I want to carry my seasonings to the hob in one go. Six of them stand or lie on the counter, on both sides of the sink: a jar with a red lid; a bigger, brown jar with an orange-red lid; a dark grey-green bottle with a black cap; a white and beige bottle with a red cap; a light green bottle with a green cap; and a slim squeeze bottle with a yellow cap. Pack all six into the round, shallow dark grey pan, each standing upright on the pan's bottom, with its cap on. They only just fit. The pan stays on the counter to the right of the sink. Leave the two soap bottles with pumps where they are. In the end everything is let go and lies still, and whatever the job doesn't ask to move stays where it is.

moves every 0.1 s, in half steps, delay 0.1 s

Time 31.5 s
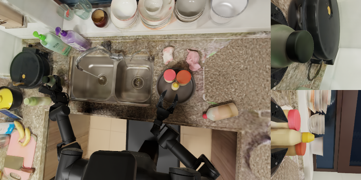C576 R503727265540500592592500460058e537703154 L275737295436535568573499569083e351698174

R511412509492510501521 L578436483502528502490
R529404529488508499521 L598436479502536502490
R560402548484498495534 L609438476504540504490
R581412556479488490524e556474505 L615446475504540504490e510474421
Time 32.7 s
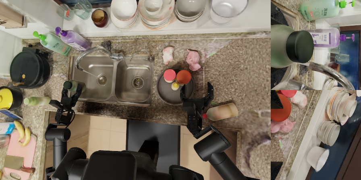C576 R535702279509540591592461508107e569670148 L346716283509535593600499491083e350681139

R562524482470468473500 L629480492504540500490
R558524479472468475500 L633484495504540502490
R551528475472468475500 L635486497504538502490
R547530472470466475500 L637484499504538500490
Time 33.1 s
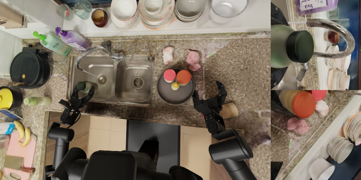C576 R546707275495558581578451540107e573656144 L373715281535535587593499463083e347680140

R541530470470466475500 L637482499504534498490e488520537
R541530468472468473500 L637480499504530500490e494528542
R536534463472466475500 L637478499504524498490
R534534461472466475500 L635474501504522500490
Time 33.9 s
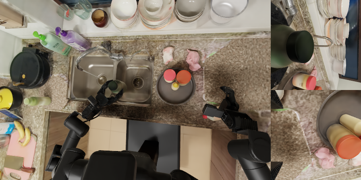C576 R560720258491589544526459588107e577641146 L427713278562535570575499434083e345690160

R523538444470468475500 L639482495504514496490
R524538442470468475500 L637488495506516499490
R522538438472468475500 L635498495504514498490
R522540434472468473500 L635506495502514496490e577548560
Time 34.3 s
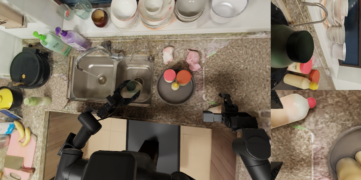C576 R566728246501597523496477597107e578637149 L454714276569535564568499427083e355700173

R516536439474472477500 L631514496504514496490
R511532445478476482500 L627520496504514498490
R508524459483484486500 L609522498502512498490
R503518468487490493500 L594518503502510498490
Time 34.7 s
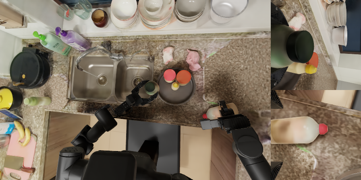C576 R570734234515599508476496597107e579635150 L480720274575535557561499420083e369708184

R497510486494494497500 L564512506504506498490
R498506496 L544504504504504498490
R498502498 L520498506
R498502498 L507488507
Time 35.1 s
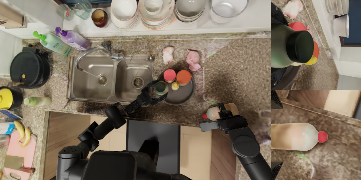C576 R570736232517598505473500596107e579635151 L492725273577535553557499418083e376710188

L499486510
L499486508
L499486508
L499486508
L499488508
L499492506
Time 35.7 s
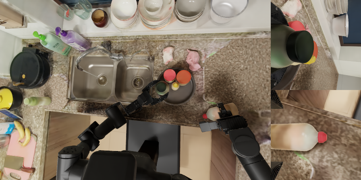C576 R570736231517598505473500596107e579635151 L493724274577534553557500418083e377710189

L500496504
hold
hold
hold
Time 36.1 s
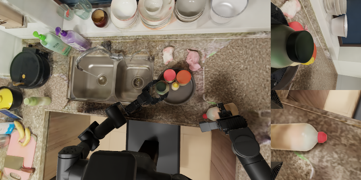C576 R570736231517598505473500596107e579635151 L493723274577533554557500418083e377710189

L508502503
L516504505
L518512504
L514520501498502500490
L508528499
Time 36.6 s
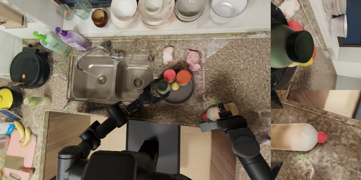C576 R570736231517598505473500596107e579635151 L495724276577533554557500418083e379710190

L504530496
L503538494e489496507
L503546492e489496507
L498542496
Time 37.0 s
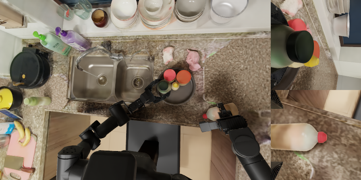C576 R570736231517598505473500596107e579635151 L496730276578533554557499418083e379710191

L500530496
L501522494
L501520492
L501514494
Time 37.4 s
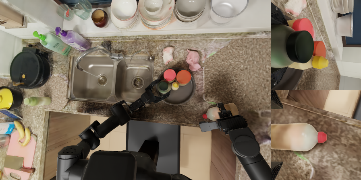C576 R570736231517598505473500596107e579635151 L496735276577533554557500418083e378710191

L501510494
L501506494
L501506494
L501506494
L500504496
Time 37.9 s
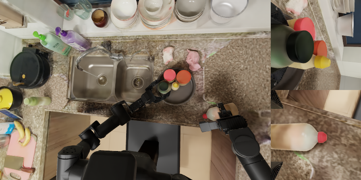C576 R570736231517598505473500596107e579635151 L496736276578533554557500418083e378710191

hold
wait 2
R502514502
R504528502
R508550499
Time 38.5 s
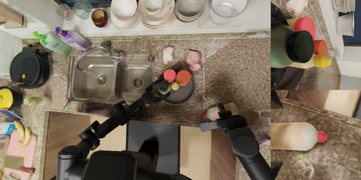C576 R570738232517598505472500596107e579636152 L496736276578533553557500418083e378710191

R512566499
R512566497
R510560497
R508544497498500500487 L500500500500500500514e493496513
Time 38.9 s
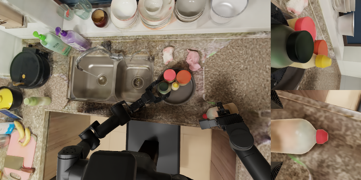C576 R572750233516598505472499596107e580637158 L496736276578533553557500418083e378710191

R506532497498500500487 Le491496513
R504518498498502500460 L498500502500500502514
R500508498498502500460 L496502500500498502508
R500502498500500500460
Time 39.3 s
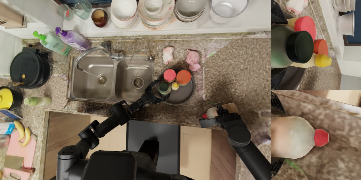C576 R573755232517599504473500596084e581639161 L496736275578534553557500418096e377710192

R500502500500500500460
R500502500500500500460
R500500500500500500460
hold
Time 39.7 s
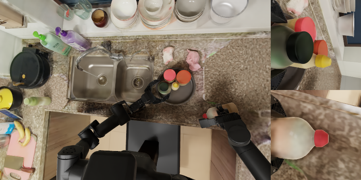C576 R573755232517599504473500596078e581639161 L496736275577534554557500418098e377710192

hold
R498484500502502502490 L491496491
R498468500 L479490484
R493452507509512513490 L454486474500498500500
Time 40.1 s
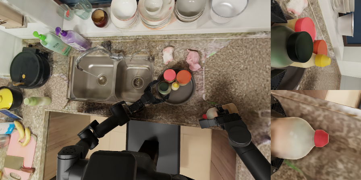C576 R573754231516599504473501596078e581638159 L495735274577534554557500418098e375709191

R488446519518522524490 L433480468500494500500
R486442521523528528490 L405480467500482500492
R484440521525532531490 L386478471502472500492
R480440522525532533490 L374482472502466500481
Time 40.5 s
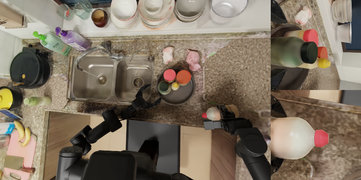C576 R569745232499599513491487599078e578637148 L479731269572533561565501424095e363705181

R480442522525532533490 L368484473504462500485e446454392
R478444524525532533490 L366486473504462500487e454446391
R476446522525532534490 L366490473502462500493
R470446523527532535490 L363490479502460502500
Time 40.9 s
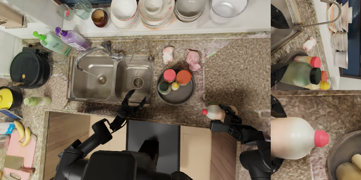C576 R564734236480593532520472594078e572639136 L452726265553530580583503444077e352696161

R467446525527532535490 L365490479502460502500
R461446528525530534490 L365490481502462500500
R457448532525530534490 L365492481502462500500e491438427
R446450543527530537490 L363492481504460502500e505442426
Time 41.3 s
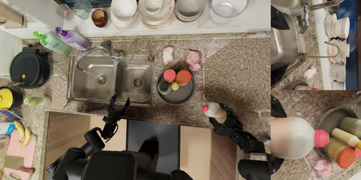C576 R557725241468578553549466580078e565643126 L424723261527528592595504470075e345683147

R439452548527530537490 L361492483504460502500
R431458554524528538490 L361492485502462502500
R426464557524526538490 L361492485502460500500
R426474555524524538490 L361490485504460500500e534468443
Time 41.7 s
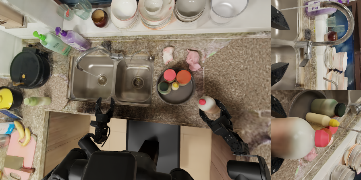C576 R545717250464558573574470560078e560651121 L396720259500525597600505499075e346672136

R429482554524524540490 L361490485504462502500e541474446
R433494550524526540490 L359490485502462502500
R437500546524526538490 L359488485504460500500
R442512541521522536490 L373486486504464500500
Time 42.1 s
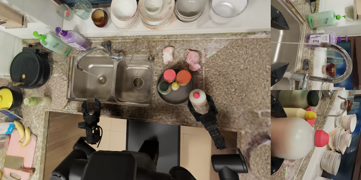C576 R533717260468536588590485540078e556664122 L368718256473523594596504526075e352667127

R446516539519520532490 L387488487502470502500
R461514532516514522490 L414488492502478502500e528504483
R469510525513508515490 L436492492502484502500e528508485
R486498517509506507490 L466496495502492500500
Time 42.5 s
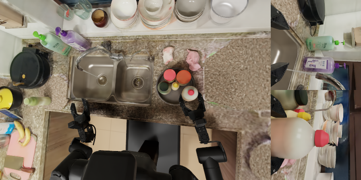C576 R524723266474522594596499527078e548678125 L348716254456521587590504544075e356667123

R495488510506502503490 L488498499
R499480506
R499480506
R499482506
R499480506
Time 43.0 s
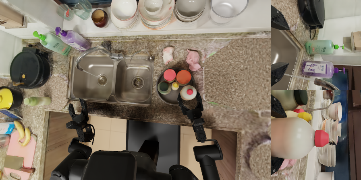C576 R523724267475520595597500525078e546681126 L345715254454521586589503546075e357667123

R499484506
R500490504
R500496502
hold
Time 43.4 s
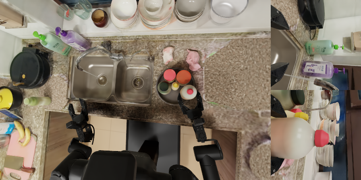C576 R523723268475518595597500525078e546681126 L345715254454520586589503546075e357667123

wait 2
R492502503
R485504507
R482514504
R484520502
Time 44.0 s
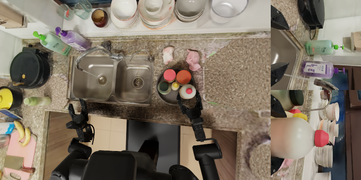C576 R521722269475518595597500525078e545682127 L345715254454520586589503546075e357667123

R492528501
R498530500
R498538500
R498544500
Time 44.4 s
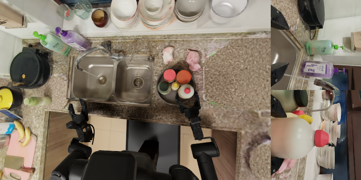C576 R520727269475518595597500525078e544685128 L345715254454520586589503546075e357667123

R498538500
R498528498
R498520498
R498518498
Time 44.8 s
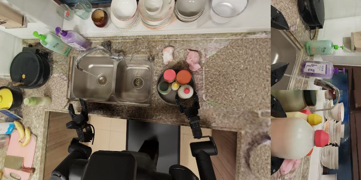C576 R520733269475518595597500525078e542687130 L345715254454520586589503546075e357667123

R498512500
R496508500
R496506498
R498504498
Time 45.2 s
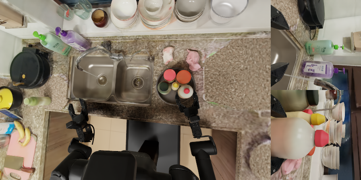C576 R520735269475518595597500525078e542688130 L345715254454520586589503546075e357667123

R498504498
R498504498
R498504498
R500504498
R500504498
L482498498500496500500
L466496497500492500500
L434492494502488502500
L411492490502482502500
L387488487502478500500
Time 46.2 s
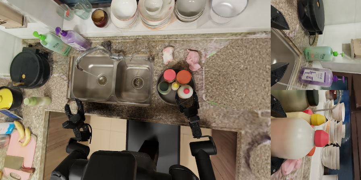C576 R520735269475518595597500525078e542688130 L335714253448520583585503552075e357668123

L373484486502476500500e510512501
R500502500500500500514 L367482487502476502500e510520505
R500502500500500500508 L365482485502474502500
R500502496500500500513 L367480487504474502500
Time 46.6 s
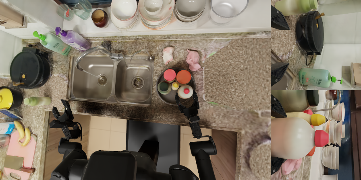C576 R520735269475518595597500525081e542688130 L309712249435520573575502566075e358670123

R501502492500500500509 L366480489504474502500
R506498474500500500506 L366482489502476502500
R512496457 L368480490502476502500e484534537
R525490444 L384482491502478502500e488536537
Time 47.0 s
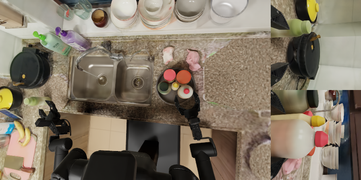C576 R520734266475517595597500526092e542686128 L282710246422519560561501579075e354674129

R536484439 L400484493504480500500
R562468438494502499500 L430488495502486500500
R584456436492504499500 L452490497502492500500
R600446445490506495500 L478496502
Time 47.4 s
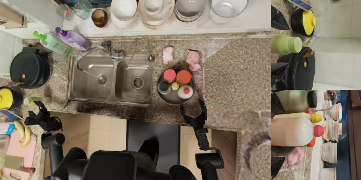C576 R530728254476518595597502524093e544674120 L264707244416518550551499586075e352678135

R605446454486510495500e512406461 L494498503
R594450465490508495500e505424470 L502500504
R585456472494508495500
R562470484496504496500
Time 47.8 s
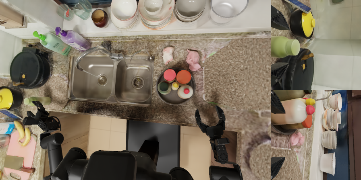C576 R549718245482525595598501518093e548658113 L262707244415518550550499586075e351679136

R541480490
R523492494
R510498499
hold
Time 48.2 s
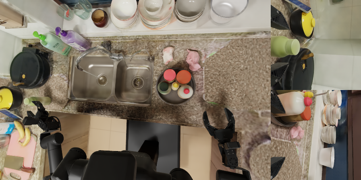C576 R556714244483526595598500517093e548654112 L262707244415518550550499586075e351679136

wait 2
L489502507
L479504514
L462508524
L451510531
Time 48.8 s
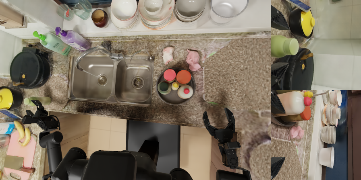C576 R556714244483526595598500517093e548653112 L259708246415518550551499586075e349679138

L451510531
L455510528
L466508519500500500487
L477504514500500500487
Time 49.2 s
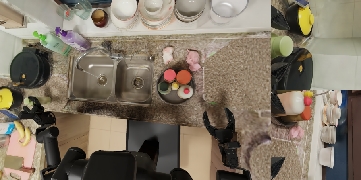C576 R557714244483526595598500517093e548653112 L250710252415518550551499586073e344681146

L487502507500498500460
L494500503500500500460
L498502500500500500460
L498502498500500500460e506508501
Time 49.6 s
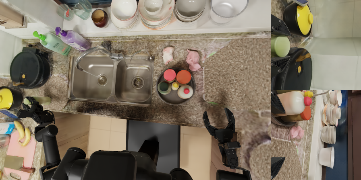C576 R557714244483526595598500517093e548653112 L247710254415517550551500586048e343681149

L498502498500500500460
L498502496500498498460
hold
hold
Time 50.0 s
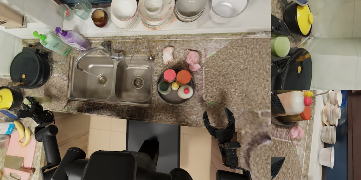C576 R557714244483526595598500517093e548653112 L247710254415518550550499586048e343682149

hold
hold
L500484498
L502468498
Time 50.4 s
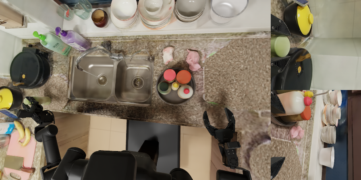C576 R557714244483526595598500517093e548653112 L247710254415518549550500586048e343682148

L522442500502506502490
L542420502504512504490
L578424501504520504490
L608436500504526504490
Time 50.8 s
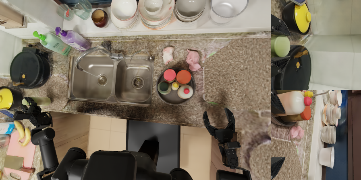C576 R557714244483526595598500517093e548653112 L254702253418519554555500583048e345678142

L626454504502532502490e551480430
L628462504502534502490e556482437
L628470504504534502490
L630476506504536502490
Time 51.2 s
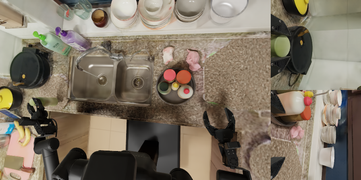C576 R557714244483526595598500517093e548653112 L280696253433519571573500569048e354673128

L634486511504538502490
L636490511502538502490
L635496513502540500490
L633496515504542500490
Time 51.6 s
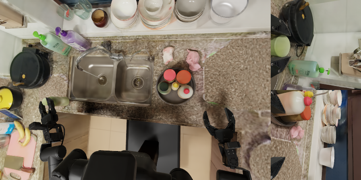C576 R557714244483526595598500517093e548653112 L307695255455519587589500546048e362666119

L633500515502542500490
L633502515502542500490e491462489
L635502515504542498490e480468498
L637504517502544498490
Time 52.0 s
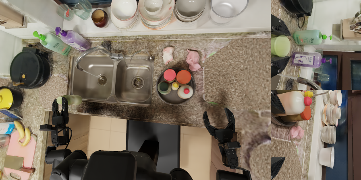C576 R557714244483526595598500517093e548653112 L335697257483519597599500517048e363659116

L637504519502546500490
L637500519504546500490
L637500517504546498490
L639498517504546498490
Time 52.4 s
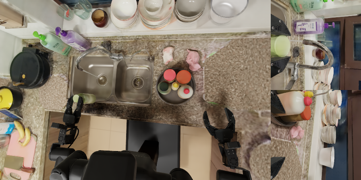C576 R557714244483526595598500517093e548653112 L362701260515520597599500485048e357658119

L639494517506546499490
L639492513504546498490e464538543
L638492509504546498490e467542547
L638486509506544497490
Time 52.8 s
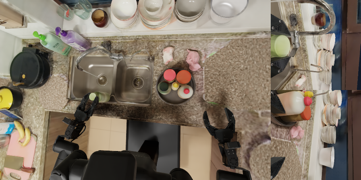C576 R557714244483526595598500517093e548653112 L390703262546520587589500454048e349662127

L640484505504542496490
L643482499504540498490
L641474491504538498490
L640470487504536496490e479550578
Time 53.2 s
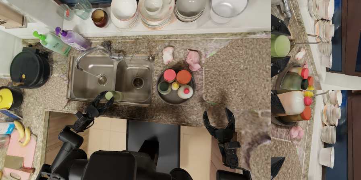C576 R557714244483526595598500517093e548653112 L417704262568520570572499431048e340670141

L638466483506532497490e491556575
L639460479506528497490
L637456473504524496490
L636454469504520496490
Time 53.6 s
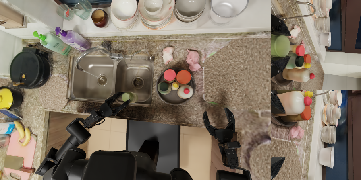C576 R557714244483526595598500517093e548653112 L444701258581520555557499418048e339681156

L634450466506516497490
L634448466507512495490
L636448467505508492490
L636450465503504492490
